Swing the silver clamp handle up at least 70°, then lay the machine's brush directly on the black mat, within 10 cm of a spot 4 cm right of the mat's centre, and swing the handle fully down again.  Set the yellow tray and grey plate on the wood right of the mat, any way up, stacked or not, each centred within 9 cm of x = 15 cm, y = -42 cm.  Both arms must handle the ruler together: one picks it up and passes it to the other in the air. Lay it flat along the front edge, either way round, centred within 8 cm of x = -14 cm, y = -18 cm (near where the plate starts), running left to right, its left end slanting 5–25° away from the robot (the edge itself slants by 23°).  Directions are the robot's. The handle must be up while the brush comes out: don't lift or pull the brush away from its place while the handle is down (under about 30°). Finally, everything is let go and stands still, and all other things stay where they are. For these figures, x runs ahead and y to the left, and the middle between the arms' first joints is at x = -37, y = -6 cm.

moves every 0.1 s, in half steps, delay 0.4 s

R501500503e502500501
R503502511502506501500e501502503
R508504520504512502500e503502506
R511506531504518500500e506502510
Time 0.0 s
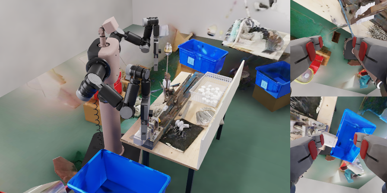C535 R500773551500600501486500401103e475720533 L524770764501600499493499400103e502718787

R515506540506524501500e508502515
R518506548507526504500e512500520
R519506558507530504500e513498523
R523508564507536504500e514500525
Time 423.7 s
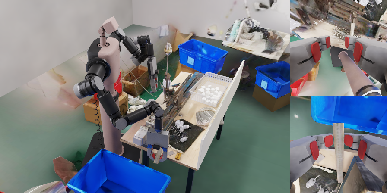C535 R521840554501600499405501531018e463749544 L520785693513598484475487404051e498732744

R500502500500500500506 L499500502500500500507
hold
hold
hold
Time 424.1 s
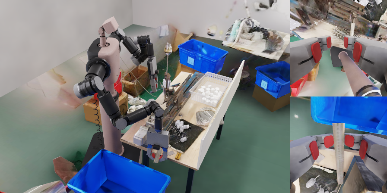C535 R521840554500600499405501531018e463749544 L520785693513598484475487404055e498732744

hold
L500500500500500500506
hold
L500500500500500500505
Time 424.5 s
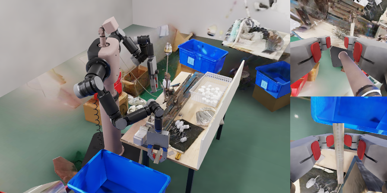C535 R521841554501600499405501531014e463749544 L520785693513598484475487404050e498732744

hold
hold
hold
hold
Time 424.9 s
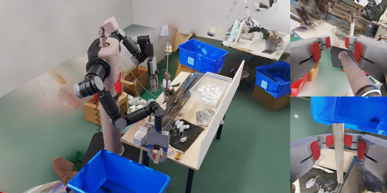C535 R521841554501600499405501531016e463749544 L520785693513598484475487404051e498732744

L500500500500500500507
hold
hold
hold
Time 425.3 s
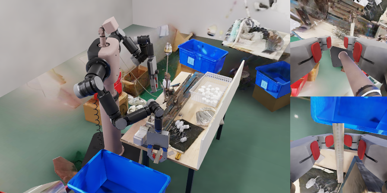C535 R521841554501600499405501531018e463749544 L520785693513598484475487404056e498732744

hold
L500500500500500500506
hold
hold
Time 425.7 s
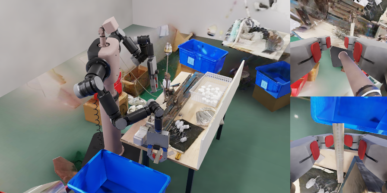C535 R521841554501600499405501531019e463749544 L520785693513598484475487404051e498732744

hold
hold
L500500500500500500505
hold
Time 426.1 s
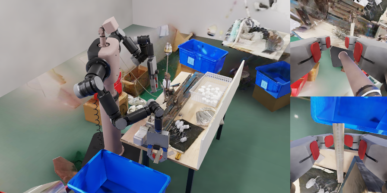C535 R521841554501600499405501531019e463749544 L520785693513598484475487404053e498732744

L500500500500500500505
hold
hold
hold
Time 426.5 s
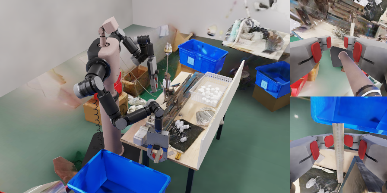C535 R521841554501600499405501531019e463749544 L520785693513598484475487404056e498732744

hold
L500500500500500500507
hold
hold
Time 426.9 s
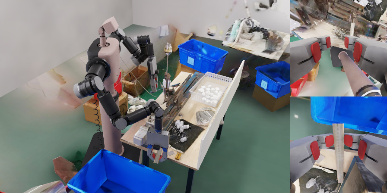C535 R521841554500600499405501531019e463749544 L520785693513598484475487404049e498732744

hold
hold
R500496500500500500536 L500500500500500500506
R500492500500500500532
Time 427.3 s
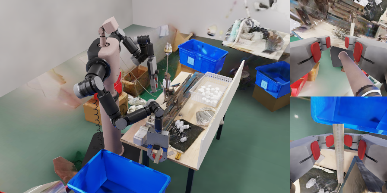C535 R521841554500600499405501531018e463749544 L520785693513598484475487404053e498732744

R500494500500504500511
R500498500500508500500
hold
R500504500
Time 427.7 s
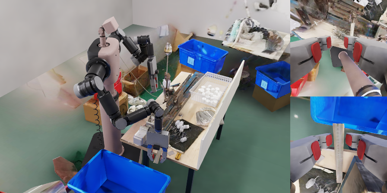C535 R521841554500600499405500531050e463749544 L520785693513598484475487404056e498732744

R502504501
R500504500 L500500500500500500505
R500504500
R500504500
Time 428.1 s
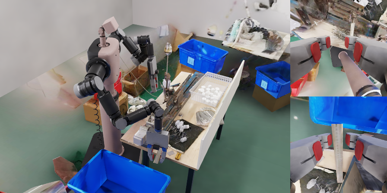C535 R521840554500600499406500533050e463749544 L520785693513598484475487404050e498732744

R500504500
R500504500
L500500500500500500506
hold
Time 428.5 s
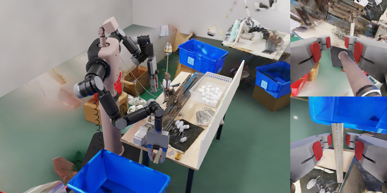C535 R521841554500600500406500534050e463750544 L520785693513598484475487404054e498732744

hold
hold
hold
L500500500500500500507
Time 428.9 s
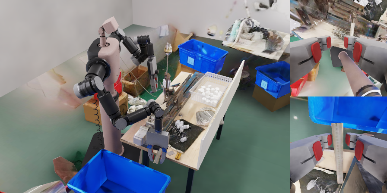C535 R521842554500600500406500534050e462750544 L520785693513598484475487404055e498732744

hold
hold
hold
hold
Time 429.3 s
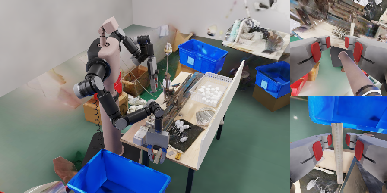C535 R521842554500600500406500534050e462750544 L520785693513598484475487404051e498732744

hold
hold
L500500500500500500505
hold
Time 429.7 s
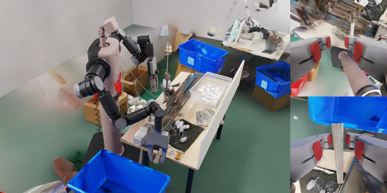C535 R521842554500600500406500534050e462750544 L521785693513598484475487404055e498732744

hold
hold
hold
L500500500500500500506
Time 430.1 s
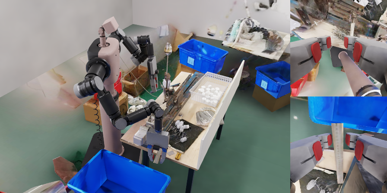C535 R521842554500600500406500534050e462750544 L521785693513598484475487404054e498732744

hold
hold
hold
hold
